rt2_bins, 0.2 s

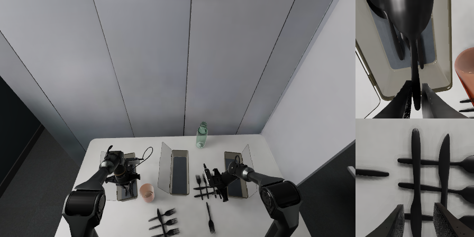R 276 -175 51, -3 34 -94, 99 12 2, 30. L 295 276 100, -17 -3 -99, 6 -100 2, 7. Camera -62 36 976, 68 -4 -73, -5 -100 1

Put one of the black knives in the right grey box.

0 128 128 128 128 128 128 170 128 128 128 128 128 128 255
